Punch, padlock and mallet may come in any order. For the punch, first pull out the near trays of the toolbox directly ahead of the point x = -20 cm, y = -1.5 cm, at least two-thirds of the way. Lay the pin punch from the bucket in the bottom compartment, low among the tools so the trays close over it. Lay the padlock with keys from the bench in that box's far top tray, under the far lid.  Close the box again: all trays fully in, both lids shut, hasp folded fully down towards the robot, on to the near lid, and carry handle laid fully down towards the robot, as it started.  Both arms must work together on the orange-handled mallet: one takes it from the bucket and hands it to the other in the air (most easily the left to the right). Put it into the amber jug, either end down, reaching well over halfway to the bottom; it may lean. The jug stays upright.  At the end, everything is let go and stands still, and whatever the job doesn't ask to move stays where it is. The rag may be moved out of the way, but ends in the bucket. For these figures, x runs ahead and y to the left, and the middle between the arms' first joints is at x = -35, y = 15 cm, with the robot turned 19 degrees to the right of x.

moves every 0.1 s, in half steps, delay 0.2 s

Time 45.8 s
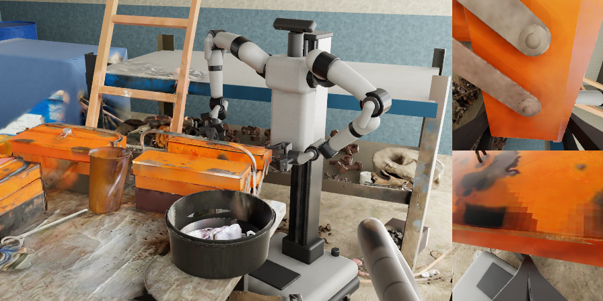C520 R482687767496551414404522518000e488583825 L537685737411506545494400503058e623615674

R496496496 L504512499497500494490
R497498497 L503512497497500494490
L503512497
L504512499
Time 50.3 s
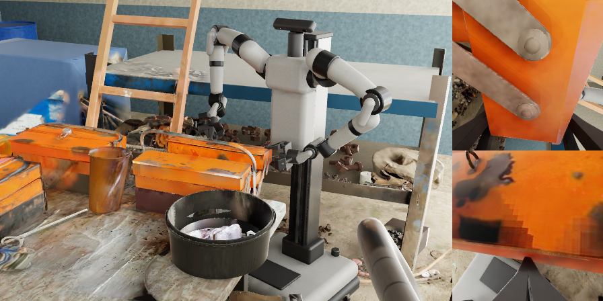C520 R481686766497558418405524521000e492578826 L537685737413511548490401504060e623613673

R483478475 L490486493
R481478474494500503500 L491486490
R481476471494500503500 L488484487
R480472469493500504500 L488482484
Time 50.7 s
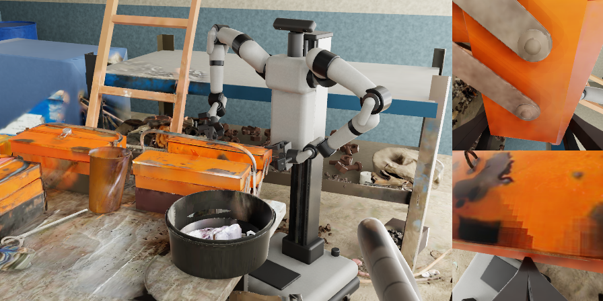C520 R481686766497559419406525521000e492577826 L537685737414512549489401504060e623612673

R478468464491498505500 L487478480
R476466459491498505500 L484474474
R472462452490500507500 L482472465
R472460449490500507500 L480470461
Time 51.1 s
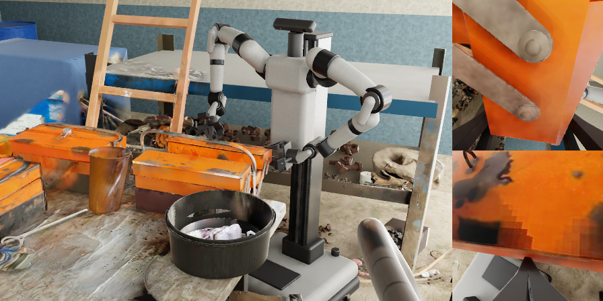C520 R481686765498560420406526522000e493576826 L536684737414513550488401504060e623611673

R469460442491500505500 L478470455
R467460438491500505500 L478470450501494504490
R466462433491500505500 L477474445501494504490
R466468433491500505500 L476478444498494504490
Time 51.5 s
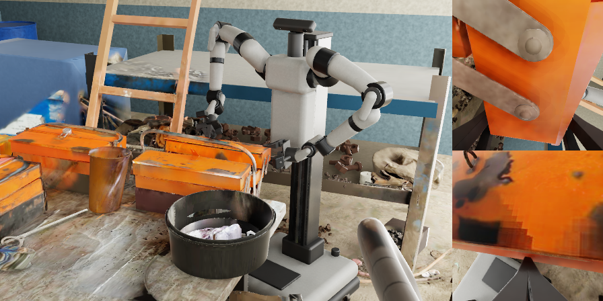C520 R479683762498559420406525521000e494575827 L535682733414513550487401504060e623608673

R467474435493500504500 L475480447501494504490
R470480438494500505500 L478486450500494503490
R477486451496500504500 L479492454
R484490471 L482496460
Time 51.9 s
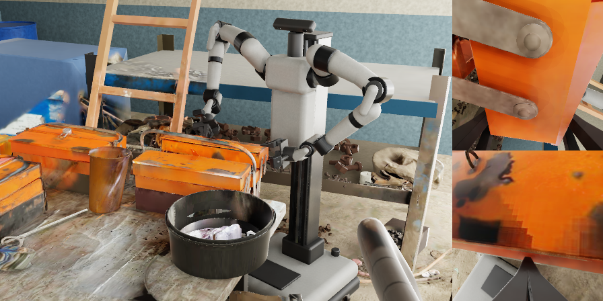C520 R476680754498558419405525520000e494574827 L532678726414512550488401503060e624604673

R496490496 L486502467
R501486510 L486504464
R504466513 L485506463
R499450514 L482508457499494501490
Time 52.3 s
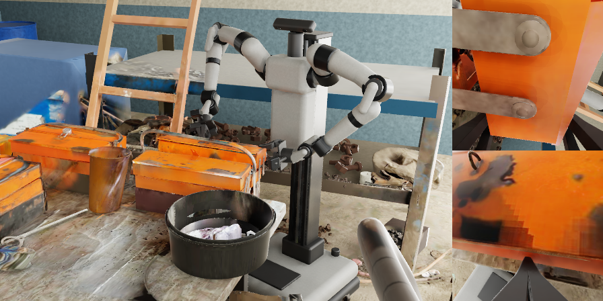C520 R473678748497556417405524520000e492576826 L529677720414511550489401503060e623602672

R497428508503496503514 L486508464497494500514
R493414507505494506506 L491508476497494500509
R478422491509482513507 L503506489497496500528
R466440477513472518500 L506494492500498503520
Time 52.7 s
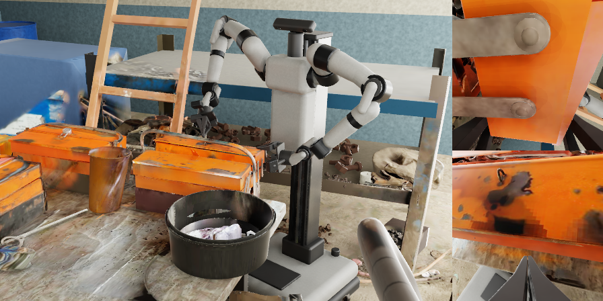C520 R474667748498556417404523517004e500569829 L527678714414511549489401503064e622602672

R465458462515462519507 L522490483500498503513
R465468456517458522507 L539490478
R464472449517454522510 L558484469496502504500
R461474454519456521507 L568480462493502504500
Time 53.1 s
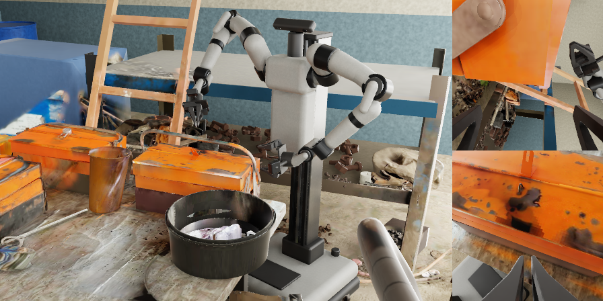C520 R468656743505561421401512503007e506564830 L528679713413512548488401504087e623602672

R461474454520456522510 L549470455484506504496
R461472452520456522507 L527464459476510503500
R461472452519456521510 L502450458464516506490
R460474453519456521507 L490442460459520505492
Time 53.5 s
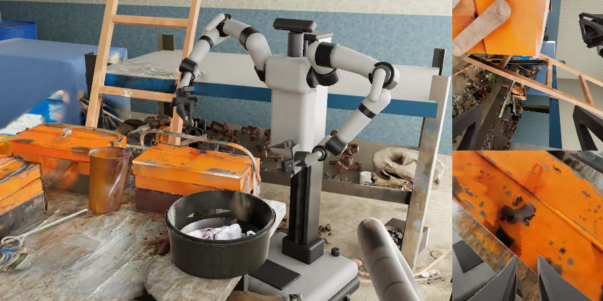C520 R460650733518572433404497471018e496568827 L540677707415515550488401509087e629593676

R461478452519456523509 L481438455455520504488
R460480447519458523506 L478436452453522505493
R464490440519458521508 L481438455453522505489
R463498436519458521506 L482440457453522505493
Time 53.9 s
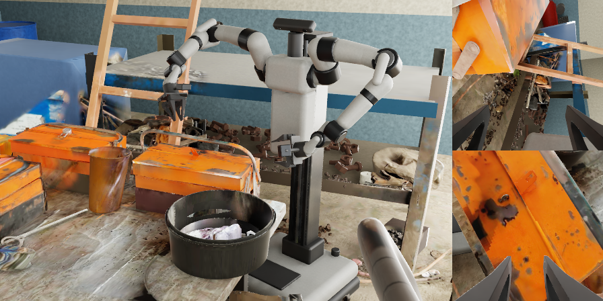C520 R451644721524584452423486438030e484575818 L540667698422530555492408539071e632582681

R469512431519458521506 L482440460455522504488
R473518427518458519500 L482440460455522504493
R484520441514468512500 L484450468463518504492
R489516456510478507500 L488458475471514504500
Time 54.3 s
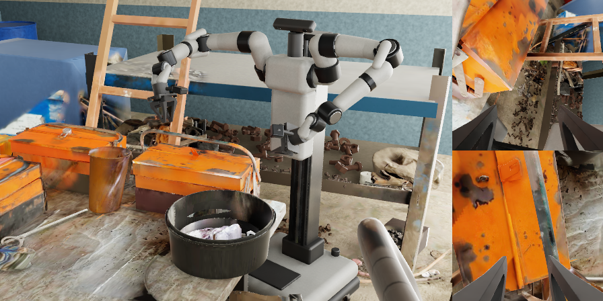C520 R442643708520593470448484416037e473584806 L537657690431547555502425566056e633575685

R491510484507490505500 L493476490486508502500
R493504498 L497488500496504501500
R497502508 L498494504
R495502510 L498494504
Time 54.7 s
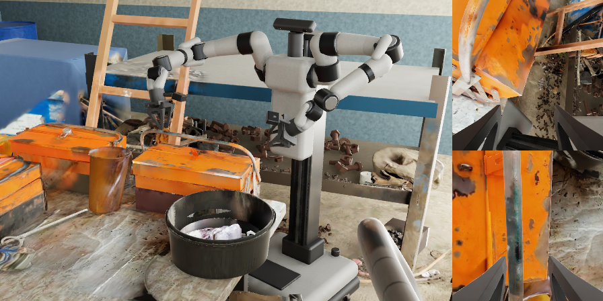C520 R441645700518595476461485409038e469590795 L535651685434555551508437577050e634572687

R495502510 L498494504
R495502510 L498494504
R495502507 L497494503
R497500506 L499496501
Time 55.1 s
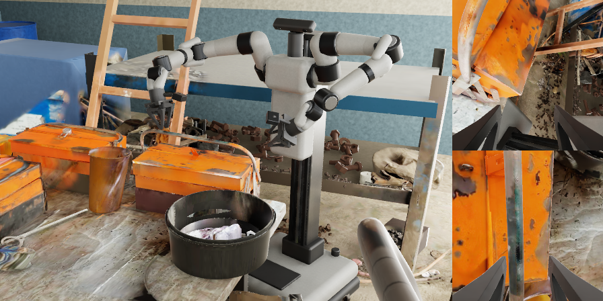C520 R441645700518596477461486409038e469590795 L535651685434555551508437577050e634572687

R497500506
R497500506
hold
hold
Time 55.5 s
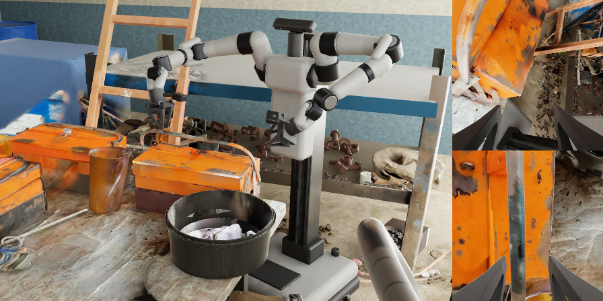C520 R440645701518596478461486409038e469590795 L535651685434555551508437578050e634572687

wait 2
R506520503499500501496
R512540508496500501500
R515552505494500503489
R515556505497500500492
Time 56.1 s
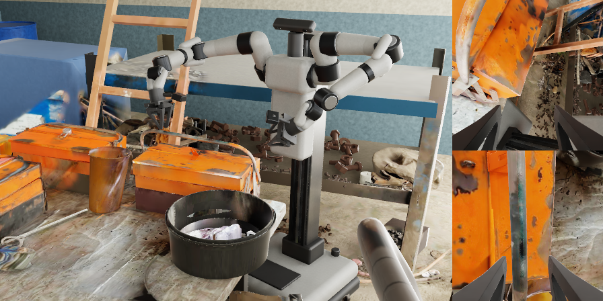C520 R440646701517596477460485409036e469590796 L535651685434555552508437577050e634572687

R510534502496500501493
R507516502
R508504514490500504500
R513498523484500506500
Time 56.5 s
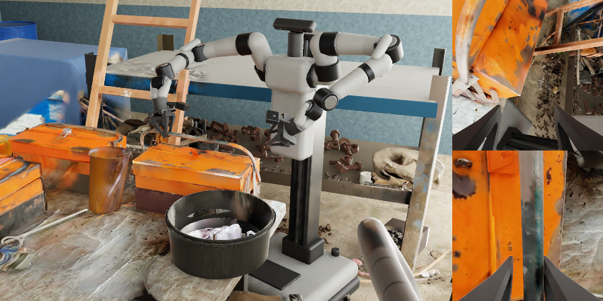C520 R443654702517595474460483410025e470591799 L535651686434555552508437577050e634572687

R523502555474500513500
R532504576465500515500
R537522596460500515500
R537538599461502514500
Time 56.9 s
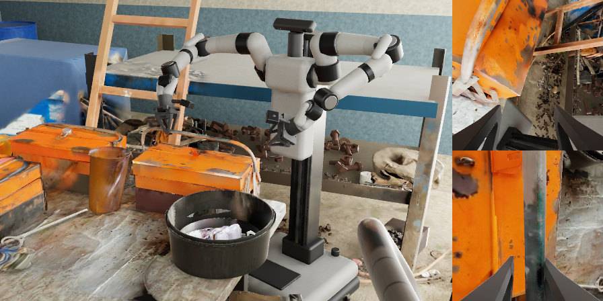C520 R445652707508591459463464414024e474586808 L535651686434555552508437577050e634572687

R534560593468502513500
R530568583473502512500
R524562559480502508500
R521556546489500502500
